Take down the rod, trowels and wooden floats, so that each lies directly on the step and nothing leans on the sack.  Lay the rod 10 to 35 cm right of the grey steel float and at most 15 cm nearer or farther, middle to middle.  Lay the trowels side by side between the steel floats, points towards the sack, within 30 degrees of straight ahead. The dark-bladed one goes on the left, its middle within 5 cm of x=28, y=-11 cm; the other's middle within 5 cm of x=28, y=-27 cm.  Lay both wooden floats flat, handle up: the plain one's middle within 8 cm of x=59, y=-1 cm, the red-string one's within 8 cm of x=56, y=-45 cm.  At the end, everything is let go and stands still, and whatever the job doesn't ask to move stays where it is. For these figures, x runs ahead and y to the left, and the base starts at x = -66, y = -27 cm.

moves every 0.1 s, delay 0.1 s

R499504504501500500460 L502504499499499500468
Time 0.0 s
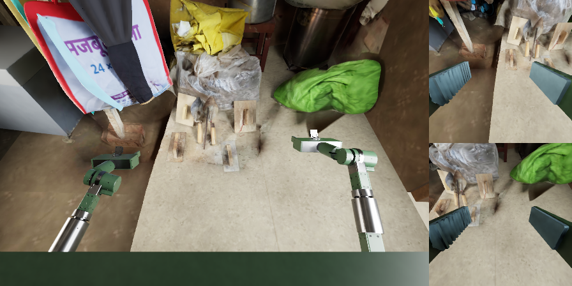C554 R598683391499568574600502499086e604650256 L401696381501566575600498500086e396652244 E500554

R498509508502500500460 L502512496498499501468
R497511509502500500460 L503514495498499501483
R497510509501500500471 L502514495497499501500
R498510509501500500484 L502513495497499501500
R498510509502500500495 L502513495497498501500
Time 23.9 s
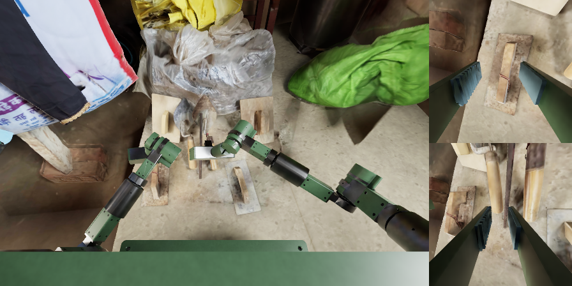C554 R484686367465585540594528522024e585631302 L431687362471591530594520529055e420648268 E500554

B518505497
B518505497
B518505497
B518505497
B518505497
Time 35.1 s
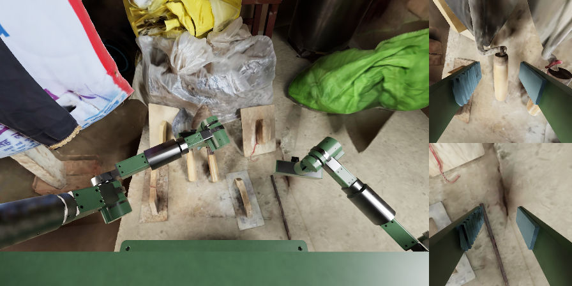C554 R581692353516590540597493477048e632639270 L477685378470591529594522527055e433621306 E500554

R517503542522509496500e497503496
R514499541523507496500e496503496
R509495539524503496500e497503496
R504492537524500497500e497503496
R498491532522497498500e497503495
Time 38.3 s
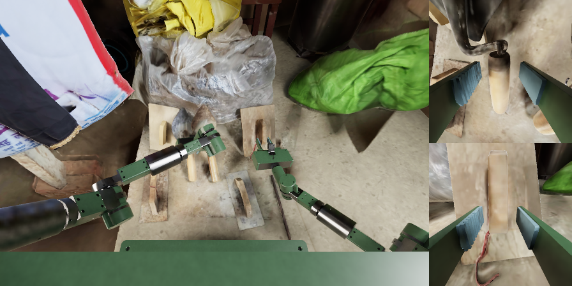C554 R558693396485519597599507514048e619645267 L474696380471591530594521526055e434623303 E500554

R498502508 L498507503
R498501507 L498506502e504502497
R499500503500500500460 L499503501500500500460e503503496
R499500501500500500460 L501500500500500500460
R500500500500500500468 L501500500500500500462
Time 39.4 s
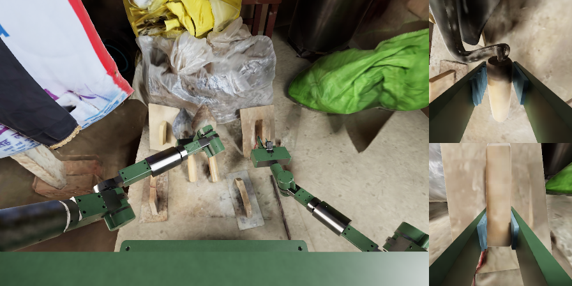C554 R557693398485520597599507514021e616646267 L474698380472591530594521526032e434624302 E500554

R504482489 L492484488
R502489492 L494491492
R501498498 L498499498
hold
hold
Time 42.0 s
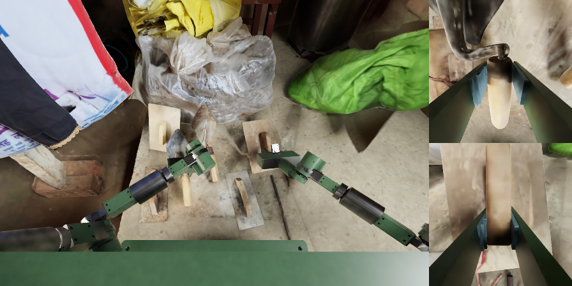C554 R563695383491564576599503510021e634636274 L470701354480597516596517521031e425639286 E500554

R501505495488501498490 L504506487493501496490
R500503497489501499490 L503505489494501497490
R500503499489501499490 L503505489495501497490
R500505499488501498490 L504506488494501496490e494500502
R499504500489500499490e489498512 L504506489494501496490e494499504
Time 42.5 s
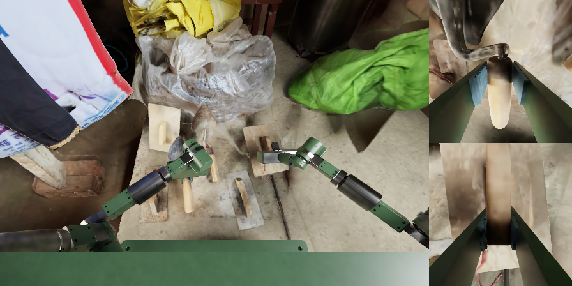C554 R564698380494579561600501508021e632634281 L472704348486599505598513518031e425639285 E500554

R499505502490500499490e487498512 L503505490495500497490
R499507503488501499490 L504506488494500497490
R499506504489501499490 L503506489494501497490
R498506508493501499490 L503505490495501497490
R498508510495500499490 L504505490495501497490
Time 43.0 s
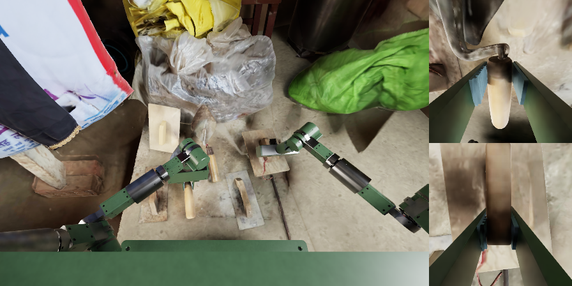C554 R564701382497590544600500507021e625631290 L473707342492600494598509516031e424639285 E500554

R499508511495500500490 L504506489495500497490
R499508511495501500490 L504506489495500497490
R499508511496500499490 L504506489495501497490e494500502
R499507509496500499490 L503505491496501497490e493500503
R499506510499500500490 L502505491497500498490
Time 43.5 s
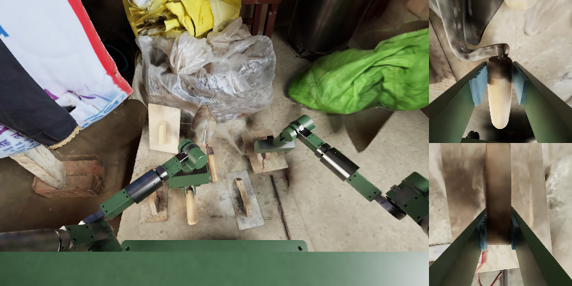C554 R564706387499593536600498507021e618629296 L476710336498599485599505516031e424640284 E500554

R499505511 L502506489497500498490
R499506511 L503507487497500498490
R499506512501500501490e489501502 L502507487497500498490
R499506512e489502501 L502507487497500498490
R499507510501501500490 L503507488497500498490
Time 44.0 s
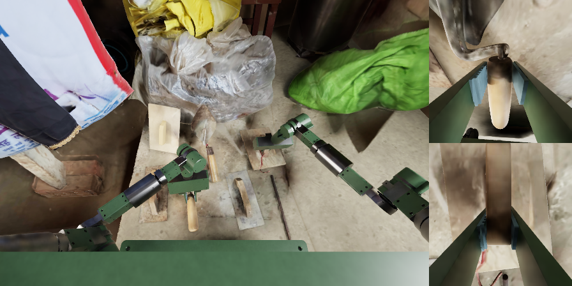C554 R564709393498593536600499507021e614628299 L477713330500598480599503516031e423641282 E500554

R498507511 L503508488497501498490
R499506511501500500490 L502507488497501498490
R499502506501499501528 L501503493498500499524
R499500502501499501528 L500501498500500500524e496500502
R500501500500500500519 L501501500500500500517e496499503
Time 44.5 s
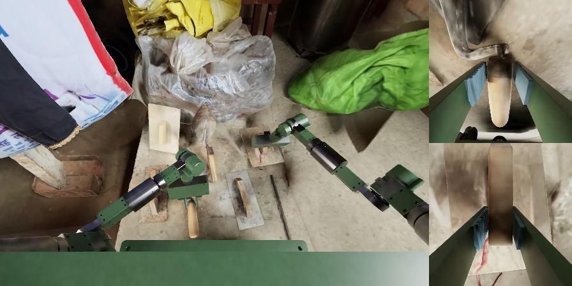C554 R563711398497592538600500508038e610627301 L478716325503597475599501516046e422642280 E500554

hold
hold
hold
hold
R501480490 L499479506
R502461480 L498457512
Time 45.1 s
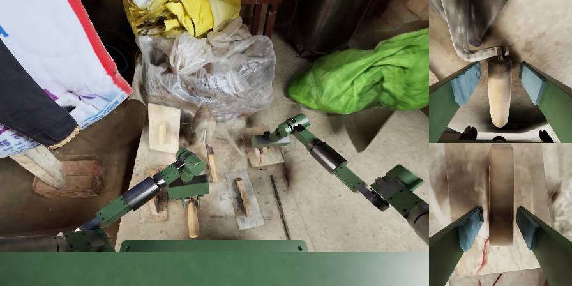C554 R562709397497592538600500508048e611627300 L477714326503597475599501516054e421642281 E500554

R505455477500500500506 L498449516507500500492
R505455476500500500506 L498450516513501501492
R504455476 L499450515514501502500
R504454476 L498450514514500503500
R503474486 L499472508508500501500
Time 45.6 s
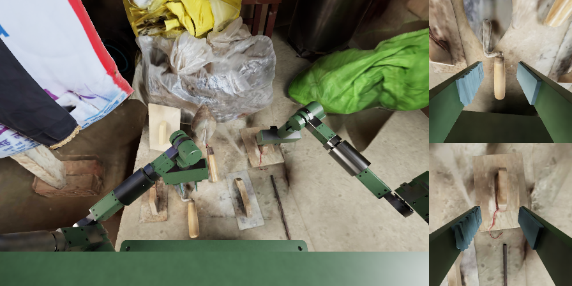C554 R563685385497592538600500508054e623627297 L477688334501600493599500515048e420641283 E500554

R501494497 L500494502
hold
hold
hold
L499501502501499501500e500500500
L495504507503497502500e498500500
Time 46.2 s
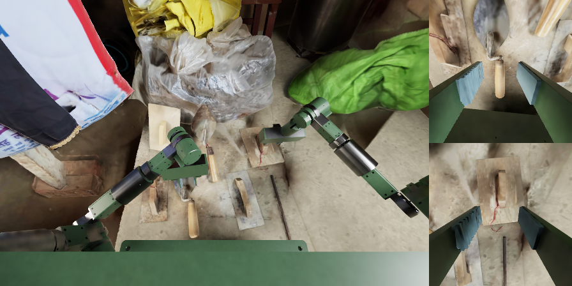C554 R564680383496592538600501508054e625626296 L477683335500600498599500515048e419640285 E500554

L489508514505494503500e495501499
L482512521508491504500e492502499
L477514527511489506500e489502498
L471514532513488507500e488502498
L465513538516487507500e485503497
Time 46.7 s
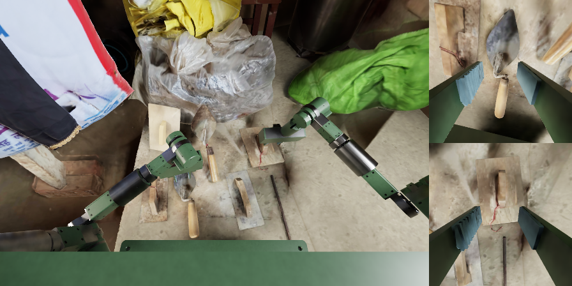C554 R564681383496592538600501508054e625626296 L468688346492599512595504531048e416641284 E500554

L461511542519487508500e483503496
L457508544521487509500e481503496
L454503545523489509500e480503496
L454498546525491509500e478503495
L456493545526494509500e477502494
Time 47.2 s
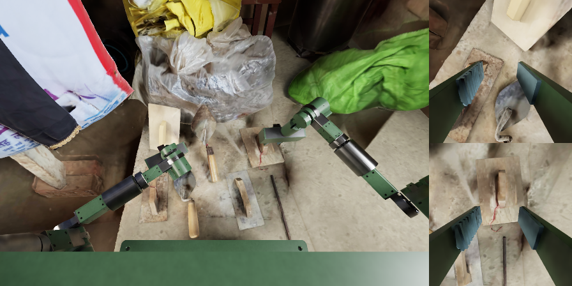C554 R564681383497592538600501508054e625626296 L446691369472585544584500554048e406642282 E500554

L459487543527497509500e477502494
L464484540527500508500e475501493
L471481535525504508500e476500494
L479480531524508509500e475499493
L489481525522511508500e476499493
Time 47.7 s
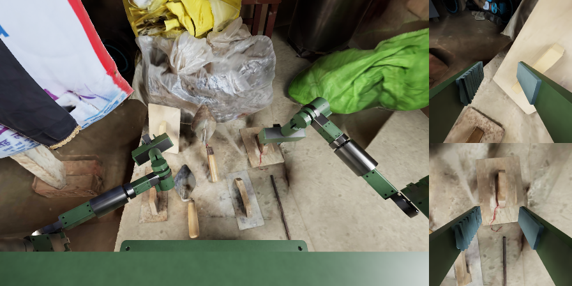C554 R564681383497592538600501508054e625626296 L427682391461548579585485551048e394643279 E500554

L497484519519514508500e476498493
L503489513516516508500e477498493
L509495507513517508500e478497493
L512503501510518508500e479497494
L514508496507519508500e480496494
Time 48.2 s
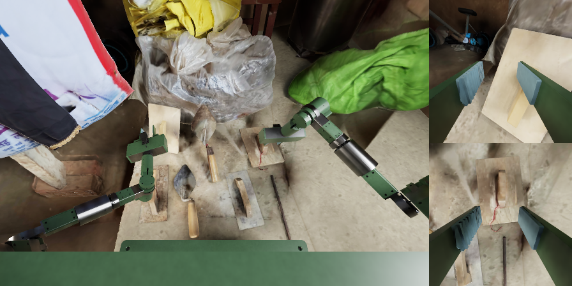C554 R564681383497592538600501508054e625626296 L428676399482515597597485520048e382641276 E500554

L513515492504518508500e480496494
L513519489502516507500e484496495
L512522486500515507500e485496496
L509523486499514507500e487496496
L506521487499511506500e489497496
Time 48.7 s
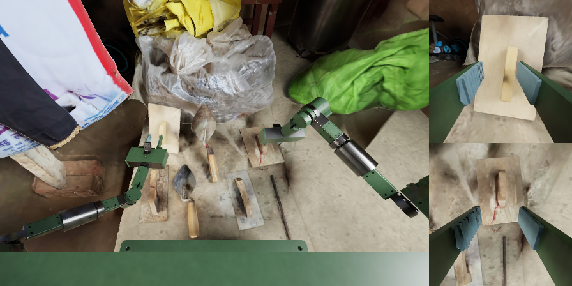C554 R564681383497592538600501508054e625626296 L436685394512510599599498489048e373639273 E500554

L503518488498508504500e492498497
L502514491498506503500e493498498
L501509495499503502500e496499499
L500503498e499500500
hold
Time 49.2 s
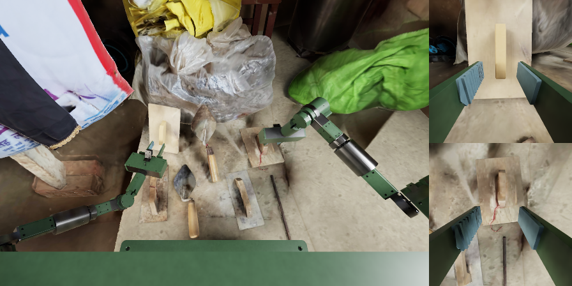C554 R564681383497592538600501508054e625626297 L437692389522513597597504477048e370638272 E500554

hold
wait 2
R484503501e489501505
R445508501499497501500e463501515
R402511497499493502500e435499523
R377508491500492502500e416493525
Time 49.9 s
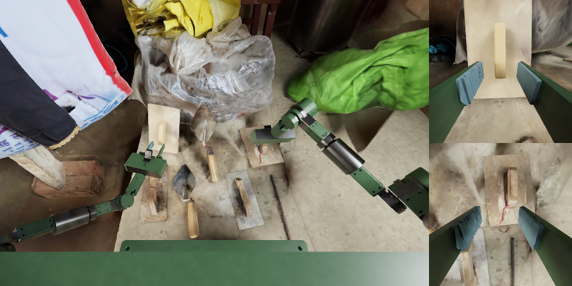C554 R549684383496593537600501510054e615626300 L437693389522513597597504477048e369638272 E500554

R372502484501491500500e410488520
R391496481502491499500e421485512
R430494485502494500500e450488505
R471496493e479495502
R495499500
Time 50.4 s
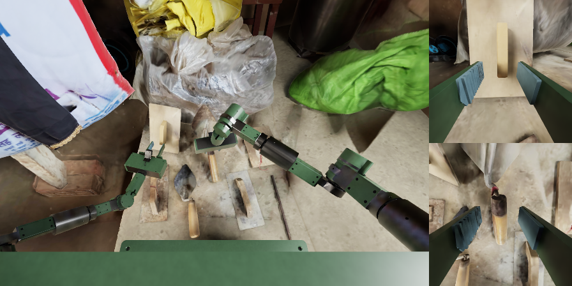C554 R498684375489592538597502523054e580621308 L437693389522513597597504477048e369638272 E500554

hold
hold
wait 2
R500506502 L503502505
R500511504 L505503511499500500500
R500513504e488509489 L505503513
